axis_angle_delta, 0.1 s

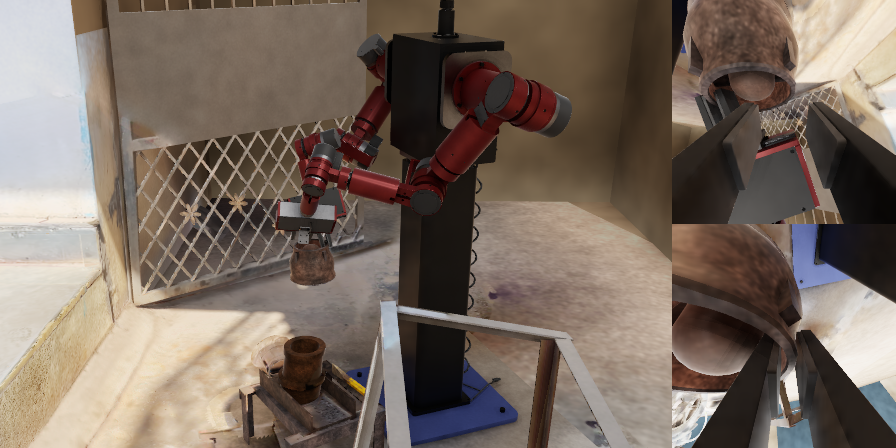R 334 -15 572, -10 45 -89, -98 12 18, 10. L 414 13 621, -10 -71 -70, 96 -24 11, 33. Camera 940 1740 1308, -32 -88 -34, -94 34 0

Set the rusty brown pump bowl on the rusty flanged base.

right position: 0.0 0.0 0.0; rotation: 0.32 0.51 -0.80 0.1; gripper: 0.0
left position: 0.7 -0.1 -0.2; rotation: 0.81 0.37 0.45 6.7; gripper: 3.2
